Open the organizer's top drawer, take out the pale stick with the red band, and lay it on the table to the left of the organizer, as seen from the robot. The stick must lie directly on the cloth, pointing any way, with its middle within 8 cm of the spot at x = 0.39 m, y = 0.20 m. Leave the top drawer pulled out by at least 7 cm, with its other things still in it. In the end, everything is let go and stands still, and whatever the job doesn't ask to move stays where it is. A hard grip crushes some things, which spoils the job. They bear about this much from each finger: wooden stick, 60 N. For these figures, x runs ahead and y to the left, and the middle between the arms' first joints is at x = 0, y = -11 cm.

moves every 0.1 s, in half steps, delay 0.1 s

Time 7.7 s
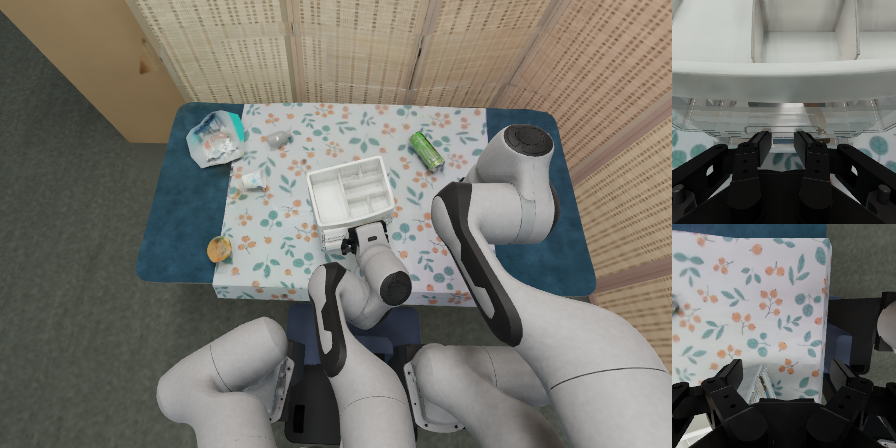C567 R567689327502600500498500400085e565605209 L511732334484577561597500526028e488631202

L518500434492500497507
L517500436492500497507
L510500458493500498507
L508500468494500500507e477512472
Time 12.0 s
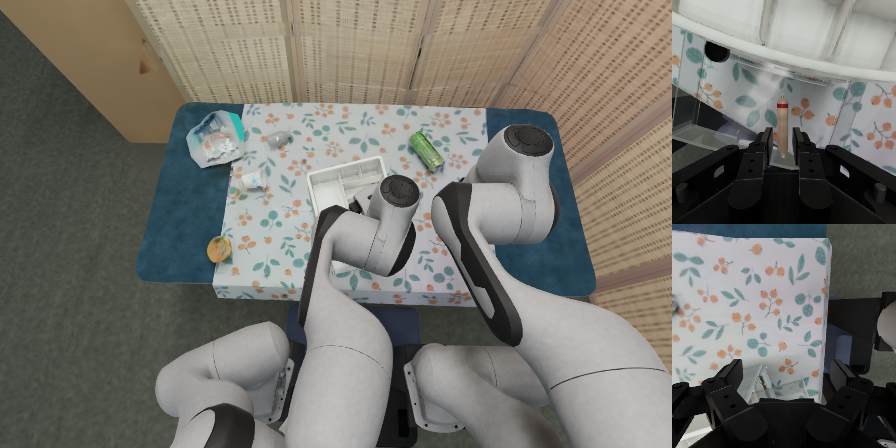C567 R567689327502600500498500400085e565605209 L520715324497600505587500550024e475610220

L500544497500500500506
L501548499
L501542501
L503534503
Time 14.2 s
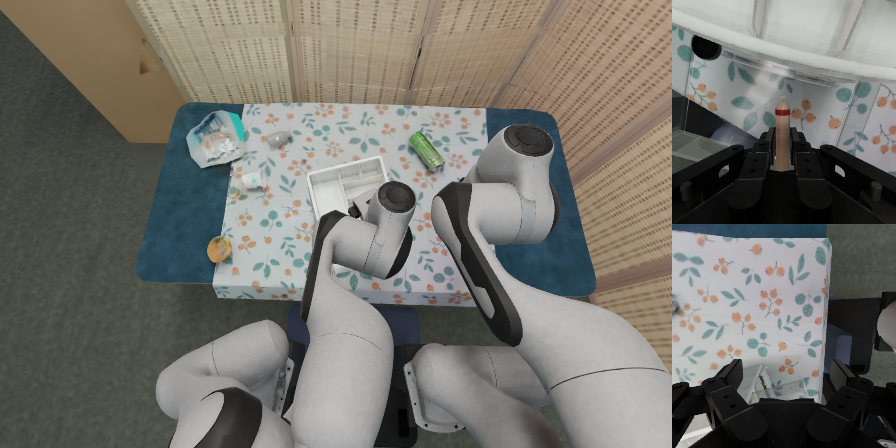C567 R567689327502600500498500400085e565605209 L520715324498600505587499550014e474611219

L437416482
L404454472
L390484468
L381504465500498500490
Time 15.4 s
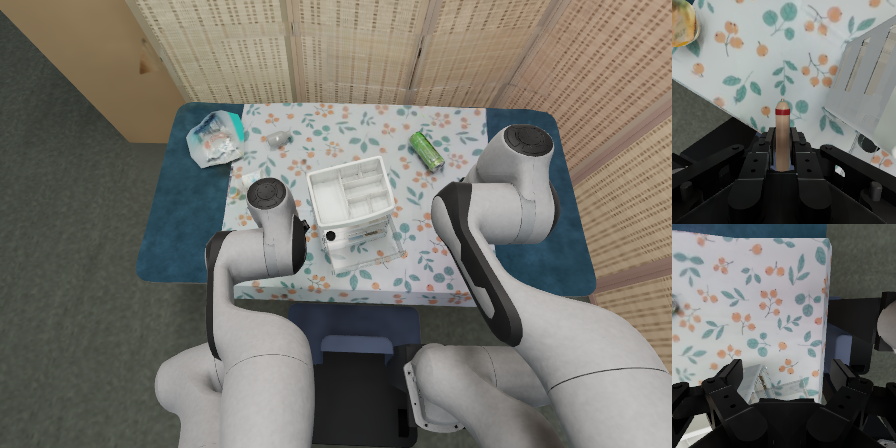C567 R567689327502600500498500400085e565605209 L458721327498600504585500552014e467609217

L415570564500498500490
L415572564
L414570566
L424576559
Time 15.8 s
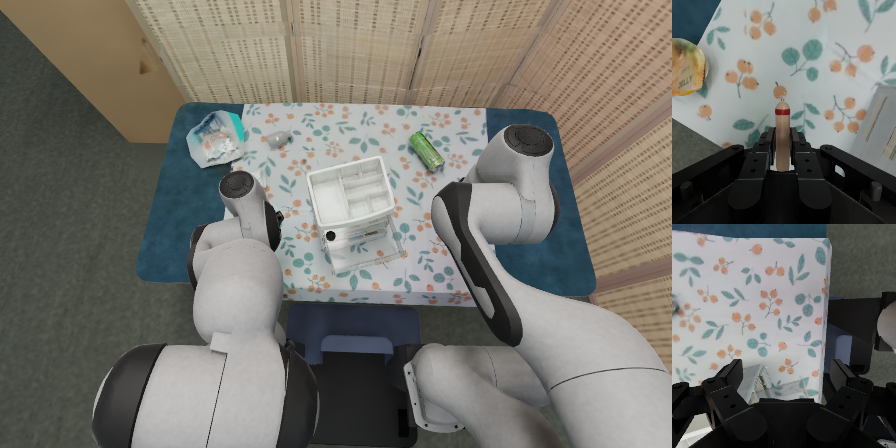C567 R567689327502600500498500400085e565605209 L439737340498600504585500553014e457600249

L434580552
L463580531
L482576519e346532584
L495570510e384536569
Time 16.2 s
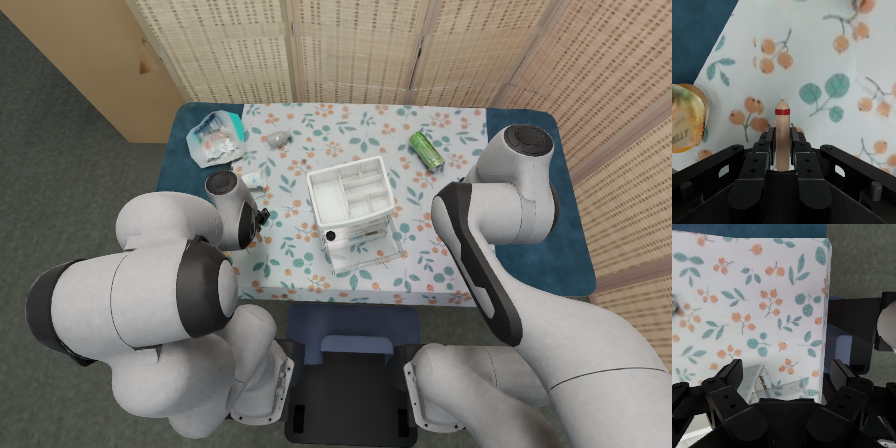C567 R567689327502600500498500400085e565605209 L430751346498600504585500553014e434601272

L497568506e412540567
L497554503e445534553
L497530503
L497504506
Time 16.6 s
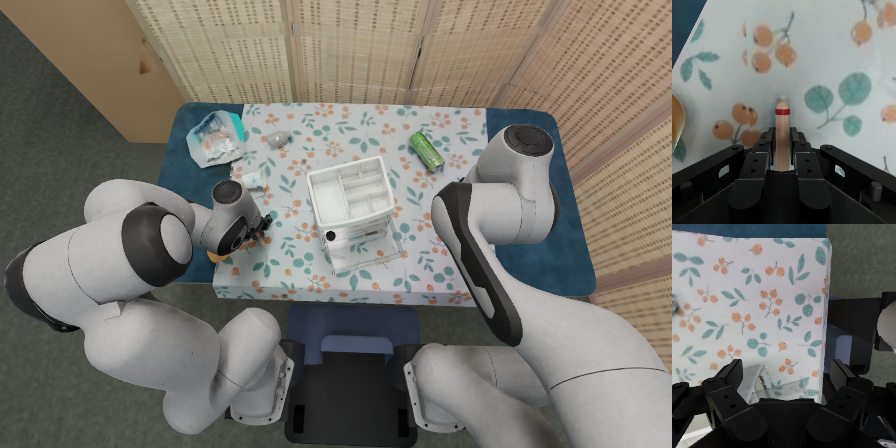C567 R567689327502600500498500400085e565605209 L430762347498600504585499553014e420607282

hold
hold
hold
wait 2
L500500500501500501531
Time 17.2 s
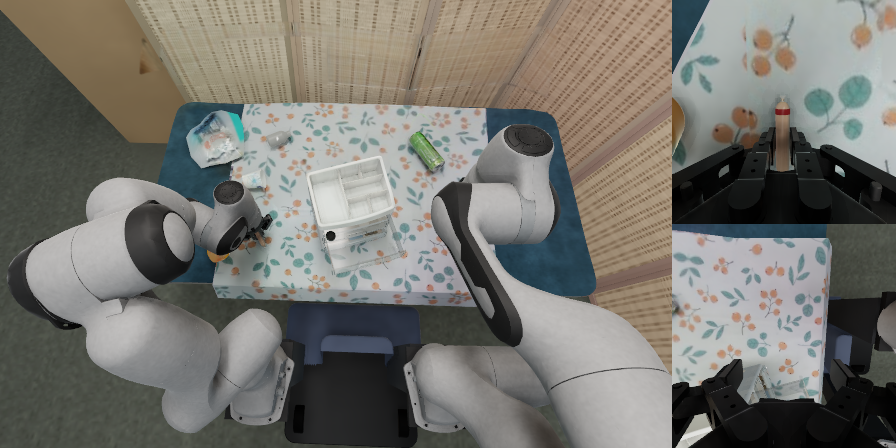C567 R567689327502600500498500400085e565605209 L430762347498600504585500553014e420607283

L500500500501500501531
L501498499500500500531
L500496500500500500521
L499472499500500500512
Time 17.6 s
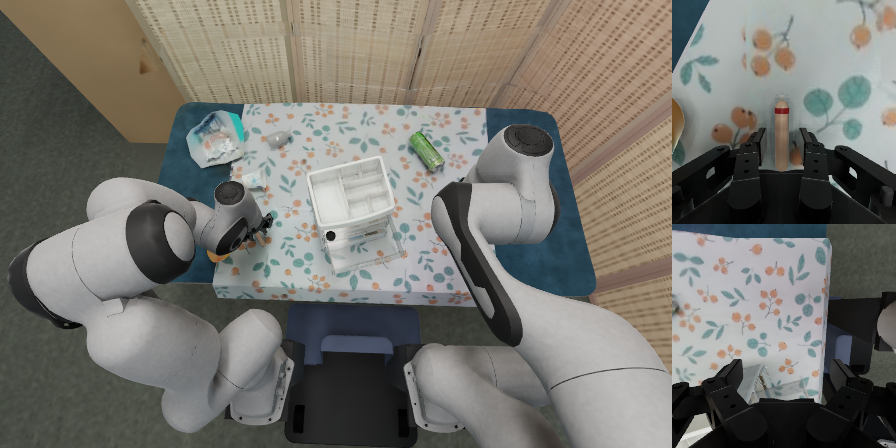C567 R567689327502600500498500400085e565605209 L430762347498600505585500553042e422606281

L500452500
L499422496
L502410496
L503418494e649472423
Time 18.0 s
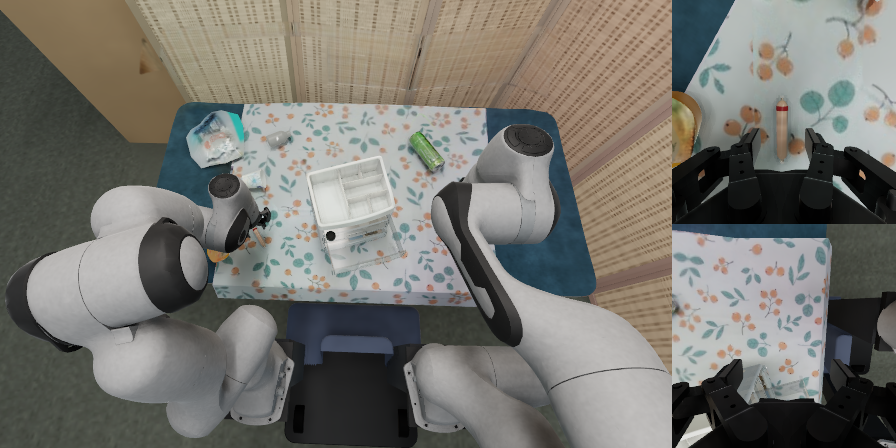C567 R567689327502600500498500400085e565605209 L429750348497600505585500553045e434601271

L505426493e632486428
L507452496e583494451
L506482497
L499510499
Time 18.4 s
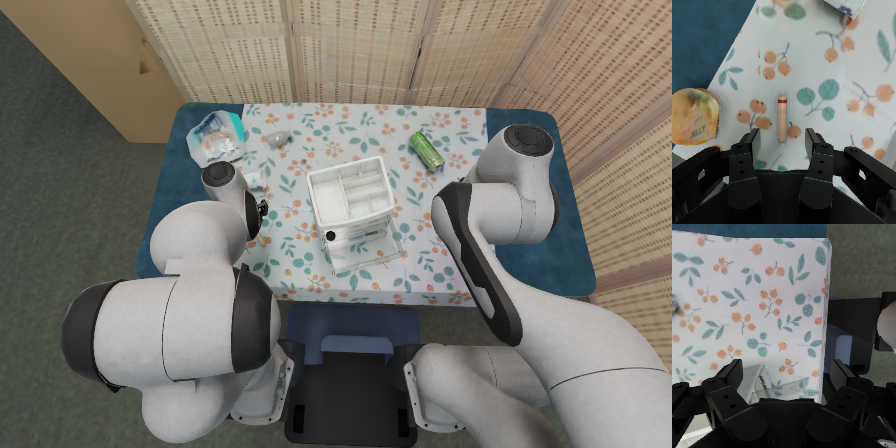C567 R567689327502600500498500400085e565605209 L430740347497600505585500553045e451599262

L497506503
hold
hold
hold
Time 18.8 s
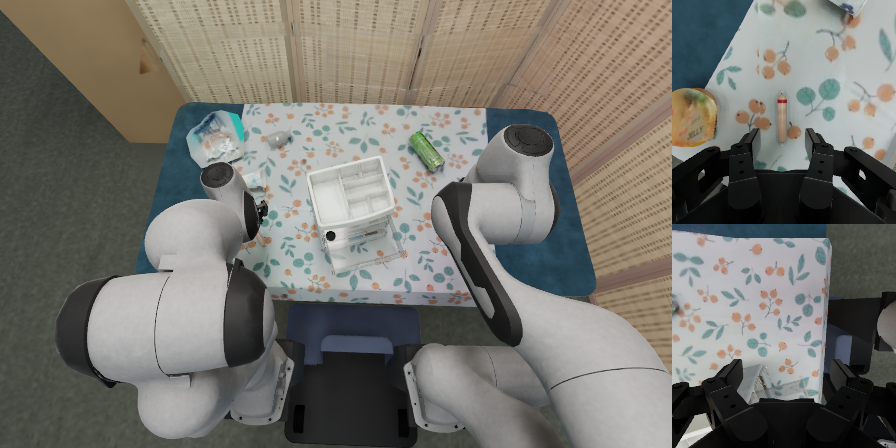C567 R567689327502600500498500400085e565605209 L430740347497600505585500553045e450599263

hold
hold
hold
hold
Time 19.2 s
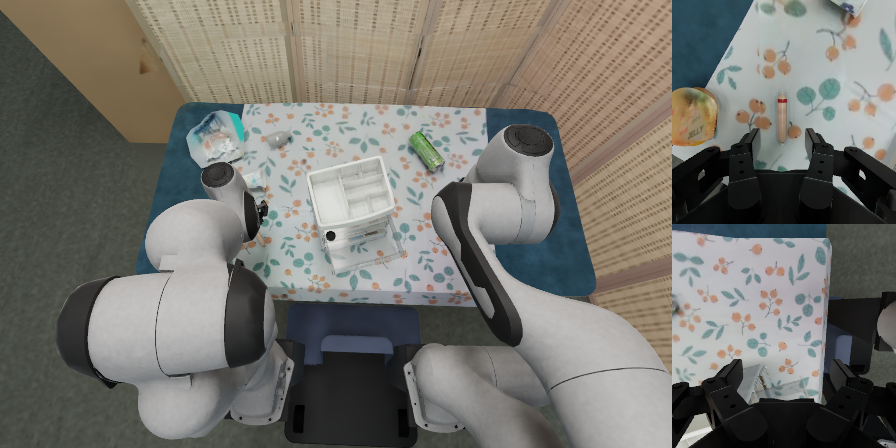C567 R567689327502600500498500400085e565605209 L430740347497600505585500553045e450599263

hold
hold
hold
hold
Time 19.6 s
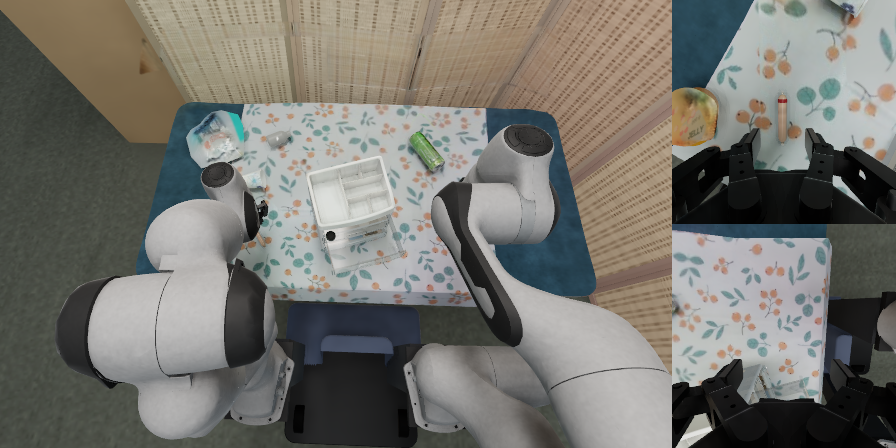C567 R567689327502600500498500400085e565605209 L430740347497600505585500553045e450599263

hold
hold
hold
hold
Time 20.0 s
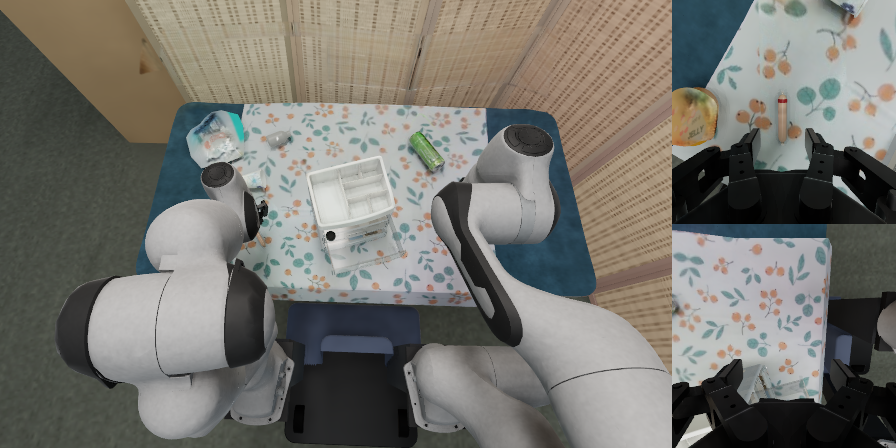C567 R567689327502600500498500400085e565605209 L430740347497600505585500553045e450599263

done
